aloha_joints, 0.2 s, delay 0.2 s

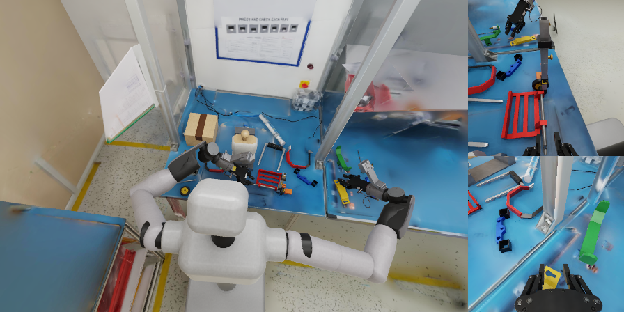R joints -24 72 25 -64 40 6 71, 402 -535 53, 60 51 -61, 63 -77 -2, 31. L joints -50 31 58 -101 -23 37 -60, 346 -91 72, -14 -75 -65, -98 19 -2, 23. Camera -199 -34 1173, 52 3 -85, 7 -100 1
[-0.871, 0.540, 1.020, -1.771, -0.398, 0.654, -1.051, 0.33, -0.416, 1.259, 0.442, -1.125, 0.701, 0.111, 1.242, 0.44]

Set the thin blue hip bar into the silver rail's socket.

[-0.871, 0.540, 1.020, -1.772, -0.398, 0.654, -1.051, 0.33, -0.449, 1.235, 0.499, -1.118, 0.690, 0.127, 1.225, 0.45]
